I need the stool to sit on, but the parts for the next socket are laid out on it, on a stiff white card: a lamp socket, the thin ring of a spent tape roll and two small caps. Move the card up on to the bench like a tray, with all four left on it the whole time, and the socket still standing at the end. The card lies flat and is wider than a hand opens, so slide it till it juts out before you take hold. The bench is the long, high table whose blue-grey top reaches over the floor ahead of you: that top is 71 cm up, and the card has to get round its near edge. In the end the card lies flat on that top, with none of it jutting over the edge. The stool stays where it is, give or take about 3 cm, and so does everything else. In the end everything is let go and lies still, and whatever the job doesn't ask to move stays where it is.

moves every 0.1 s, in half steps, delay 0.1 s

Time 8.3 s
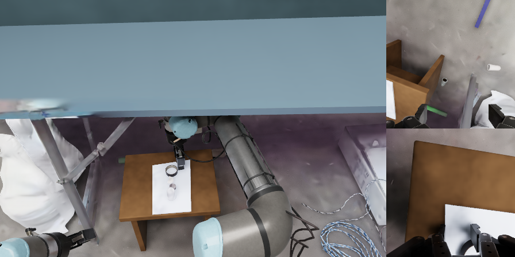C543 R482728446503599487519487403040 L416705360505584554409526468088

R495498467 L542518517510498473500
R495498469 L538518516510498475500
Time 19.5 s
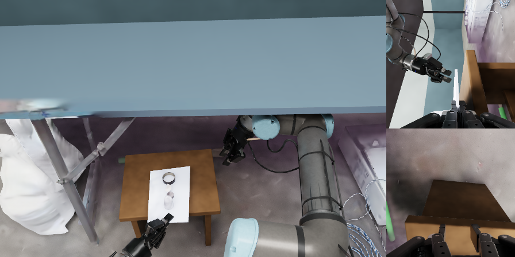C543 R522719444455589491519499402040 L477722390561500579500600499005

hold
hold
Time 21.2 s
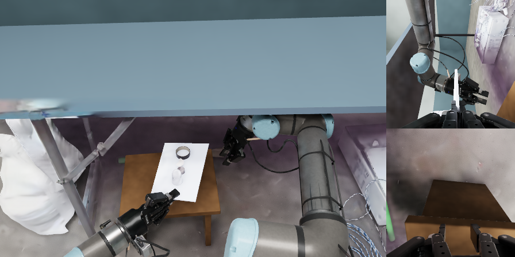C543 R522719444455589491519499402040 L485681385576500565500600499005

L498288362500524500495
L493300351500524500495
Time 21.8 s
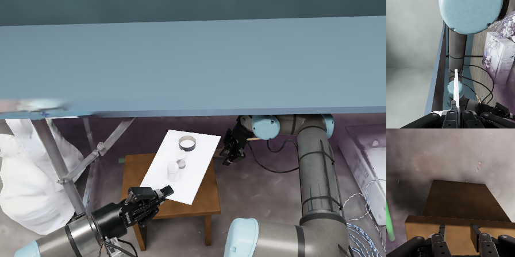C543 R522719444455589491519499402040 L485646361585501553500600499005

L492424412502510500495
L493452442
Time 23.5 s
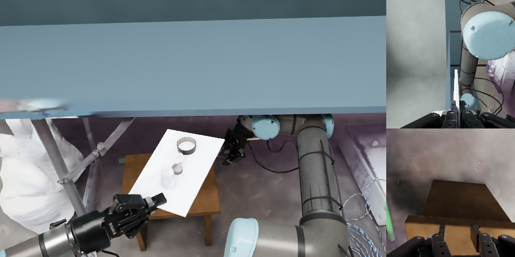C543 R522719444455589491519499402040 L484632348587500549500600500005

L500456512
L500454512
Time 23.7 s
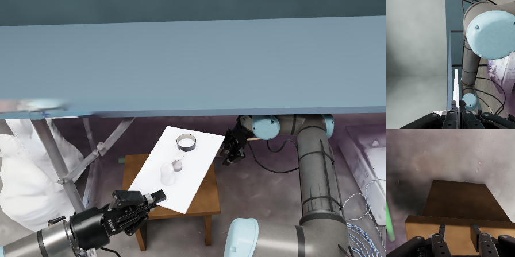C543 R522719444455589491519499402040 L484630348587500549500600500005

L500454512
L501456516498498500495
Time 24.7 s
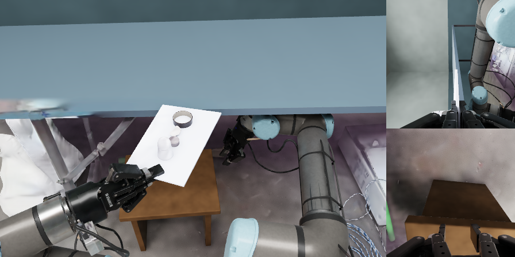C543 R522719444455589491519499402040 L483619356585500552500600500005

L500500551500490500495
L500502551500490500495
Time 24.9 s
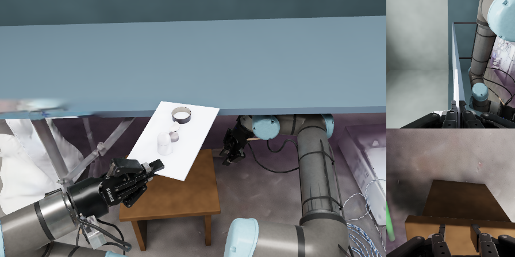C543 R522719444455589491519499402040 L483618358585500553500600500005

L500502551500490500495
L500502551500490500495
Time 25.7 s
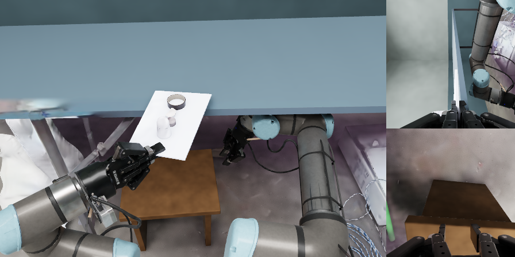C543 R522719444455589491519499402040 L482619371580500560500600500005

L500502549500490500495
L500504551500490500495
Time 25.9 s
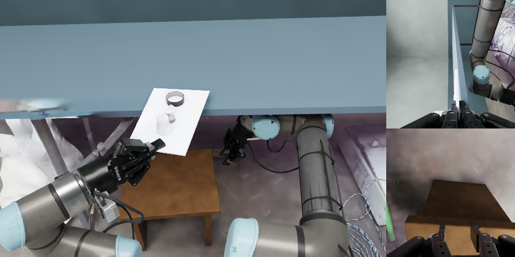C543 R522719444455589491519499402040 L482619374578500562500600500005

L500504551500492500495
L500504551500492500495
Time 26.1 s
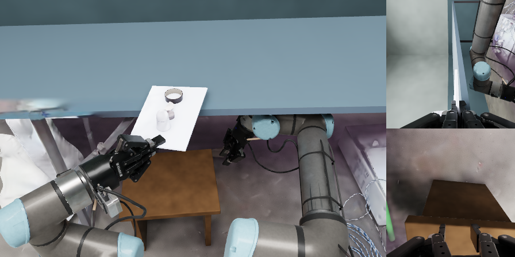C543 R522719444455589491519499402040 L482619377577500564500600500005

L500504551500492500495
L500504551500492500495
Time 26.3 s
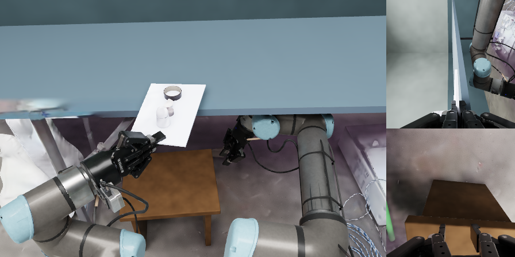C543 R522719444455589491519499402040 L482619379576500565500600500005

L500504551500490500495
L500504549500490500495
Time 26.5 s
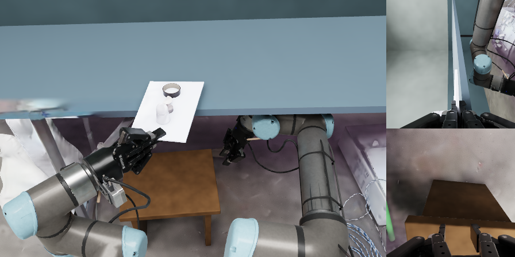C543 R522719444455589491519499402040 L481620383575500567500600500005

L500502549500490500495
L500502549500490500495
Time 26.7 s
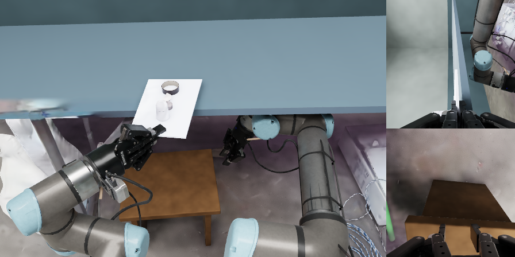C543 R522719444455589491519499402040 L481620386573500568500600500005

L500502549500492500495
L500502538500494500495
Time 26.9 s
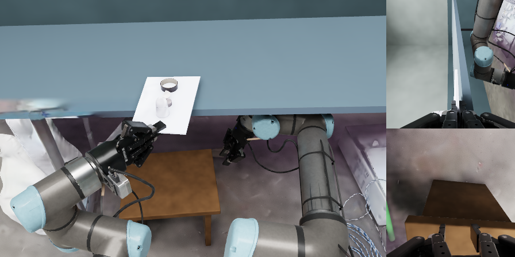C543 R522719444455589491519499402040 L481620389572500570500600500005

L500502536500494500495
L501504535
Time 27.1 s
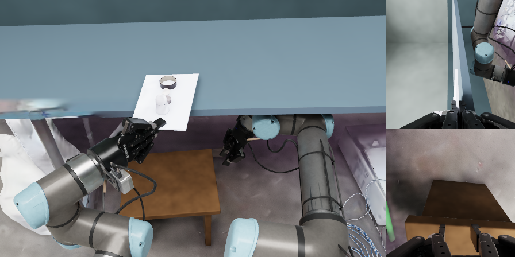C543 R522719444455589491519499402040 L481620391570500571500600500005

L503504535500494500495
L503504533
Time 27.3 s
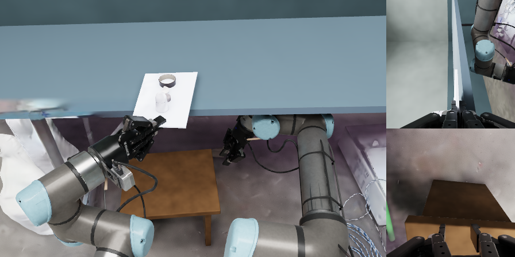C543 R522719444455589491519499402040 L481620394570500572500600500005

L502502527
L502502525500496500495
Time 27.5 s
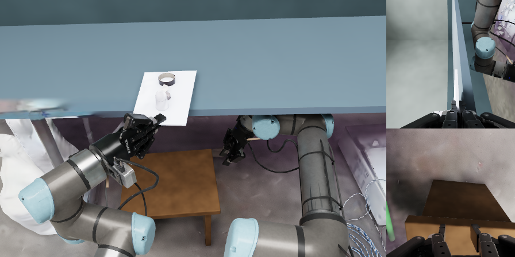C543 R522719444455589491519499402040 L481620396569500573500600500005

L502502525
L502502523500496500495
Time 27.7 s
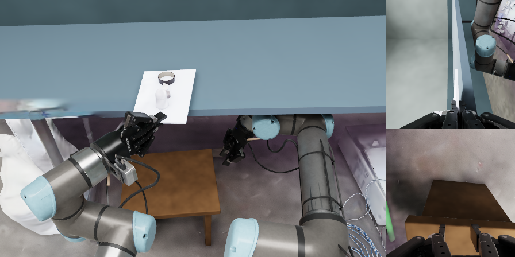C543 R522719444455589491519499402040 L481620397568500573500600500005

L503502521
L503504519500496500495
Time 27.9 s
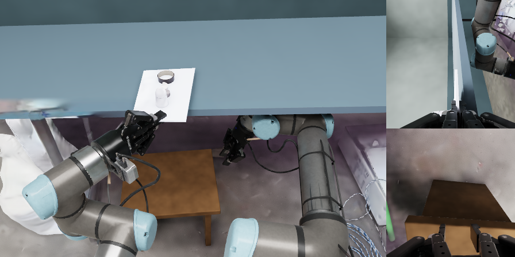C543 R522719444455589491519499402040 L480620398567500574500600500005

L503504517
L501506516
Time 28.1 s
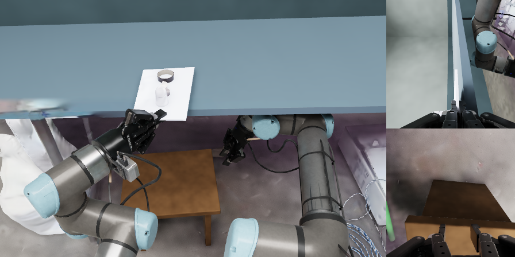C543 R522719444455589491519499402040 L480621400567500574500600500005

L502506514500498500495
L502506512
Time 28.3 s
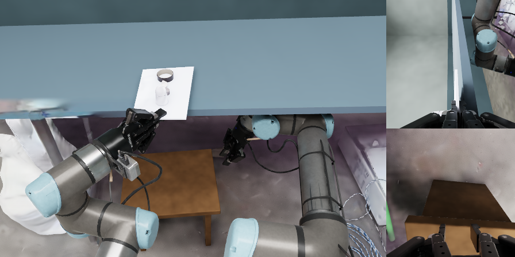C543 R522719444455589491519499402040 L480621400566500575500600500005

L502506512
L502506511500498500495
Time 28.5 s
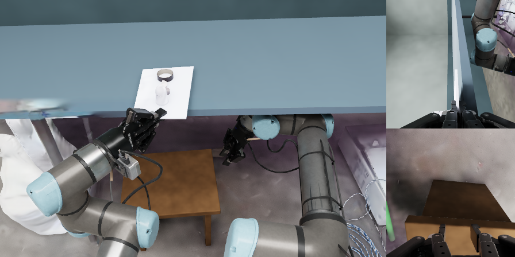C543 R522719444455589491519499402040 L480621401566500575500600500005

L503504509
L503506507
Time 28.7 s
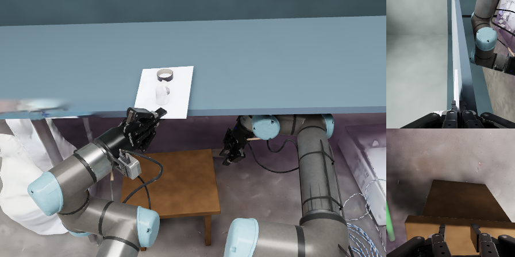C543 R522719444455589491519499402040 L480621402566500575500600500005

L503506505
L503508505
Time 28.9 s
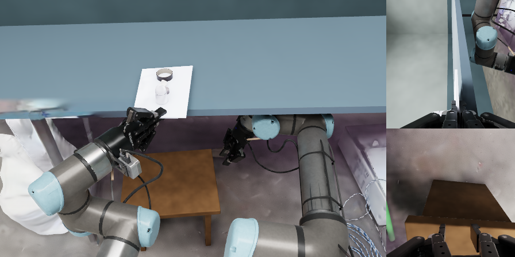C543 R522719444455589491519499402040 L480621402565500576500600500005

L503510505
L503512505
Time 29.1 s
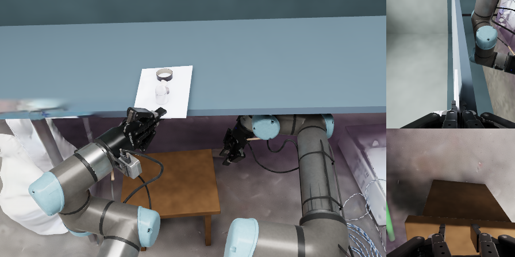C543 R522719444455589491519499402040 L480622402565500576500600500005

L503512505
L504512503
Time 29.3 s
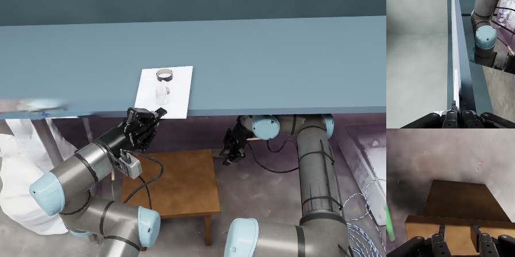C543 R522719444455589491519499402040 L480622403565500576500600500005

L504512503
L504512501
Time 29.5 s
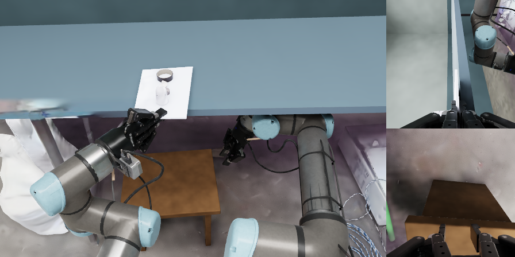C543 R522719444455589491519499402040 L480623403565500576500600500005

L502512500
L502510500
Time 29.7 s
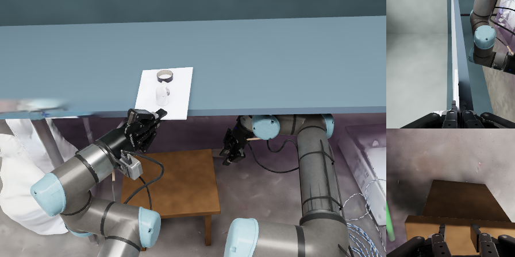C543 R522719444455589491519499402040 L480623403565500576500600500005

L502508500
L502504500
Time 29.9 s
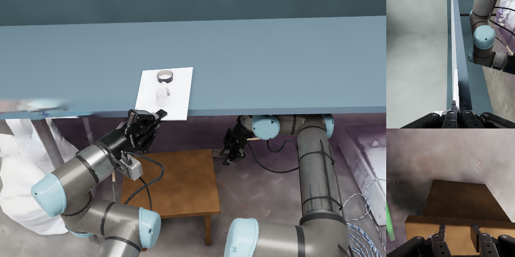C543 R522719444455589491519499402040 L480624403565500576500600500005

L502504500
hold
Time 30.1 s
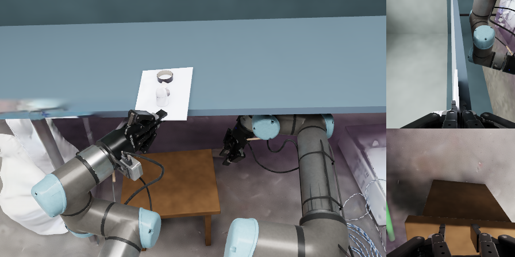C543 R522719444455589491519499402040 L480624403565500576500600500005

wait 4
L502500500498500500540
L502500500498500500540
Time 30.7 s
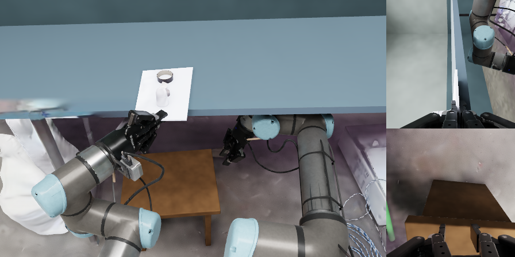C543 R522719444455589491519499402040 L480624403565500576500600500005

L502500498498498500540
L501500496500498500540
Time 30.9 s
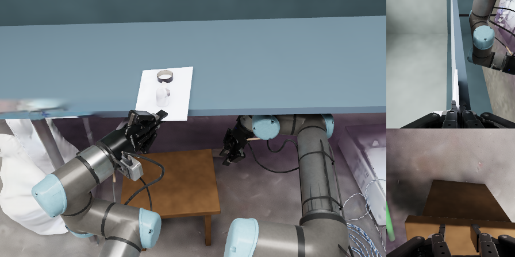C543 R522719444455589491519499402040 L480624403565500576500600500005

L500500486500482498540
L502504478502466498540
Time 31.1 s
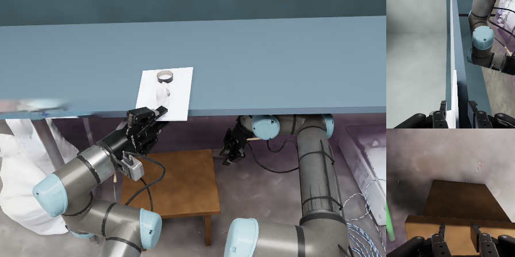C543 R522719444455589491519499402040 L481625403565501576500600499040

L502504478502468500540
L500506474500460500540
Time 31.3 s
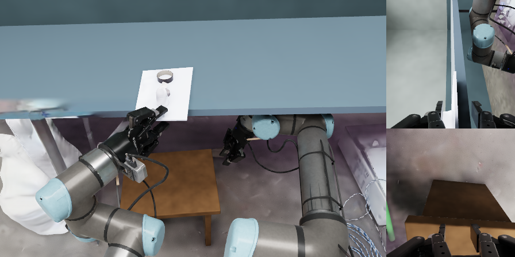C543 R522719444455589491519499402040 L481625402561501579500600499052

L498508473500458500529
L498508473500460500514
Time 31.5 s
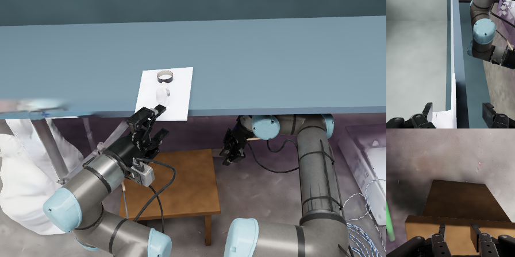C543 R522719444455589491519499402040 L481625401556500583500600499074

L498514477500466500500
L497518481500472500500
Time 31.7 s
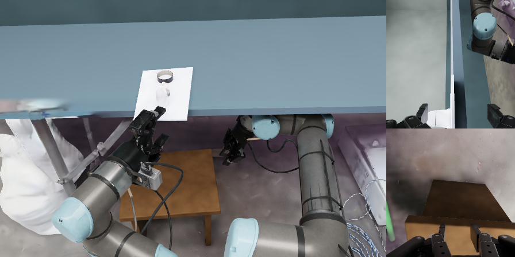C543 R522719444455589491519499402040 L482626399547501588500600499086

L498520486500478500500
L498520489500484500500
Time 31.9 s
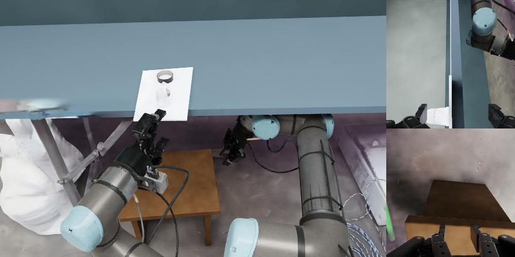C543 R522719444455589491519499402040 L482627398541501591500600499087

L499520492502486500500
L499516494502488500500
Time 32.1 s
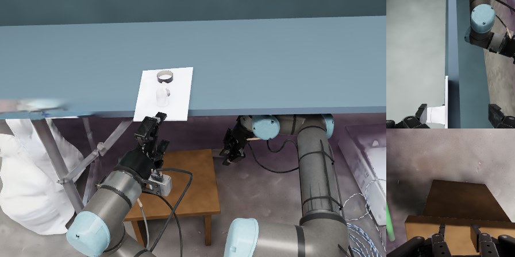C543 R522719444455589491519499402040 L482628397538501593500600499087

L499516494502492500500
L499514496
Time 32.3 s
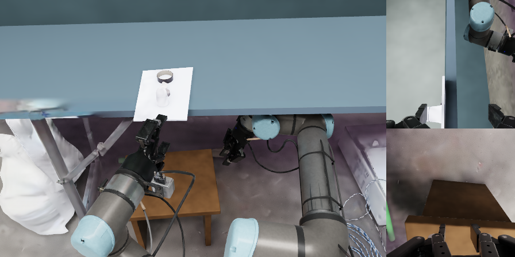C543 R522719444455589491519499402040 L482630397535501594500600499087

L498514498
L496512497
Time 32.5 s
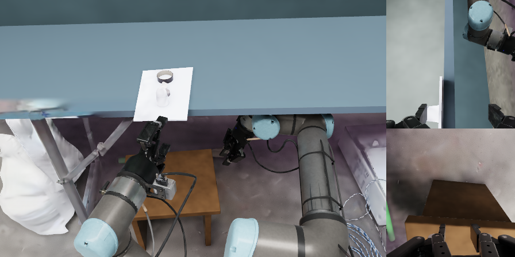C543 R522719444455589491519499402040 L482630397534501594500600499087

L496510499
L496510499
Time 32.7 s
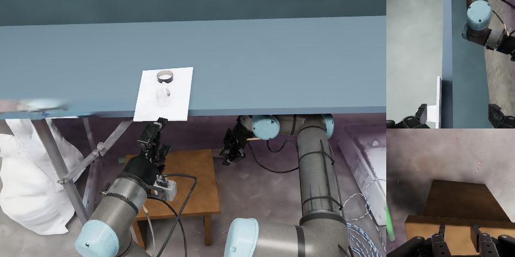C543 R522719444455589491519499402040 L482632396534501594500600499087

L498508500
L498506500
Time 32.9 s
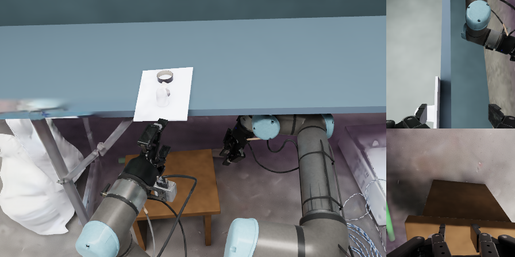C543 R522719444455589491519499402040 L482632396534501594500600499087

L498506500
L498506500
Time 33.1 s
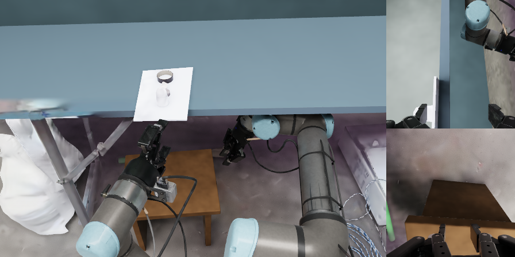C543 R522719444455589491519499402040 L482633396534501594500600499087

L498506500
L498506500
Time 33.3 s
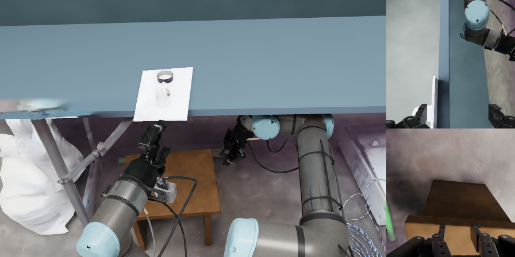C543 R522719444455589491519499402040 L482633396534501594500600499087

L498506500
L498506500
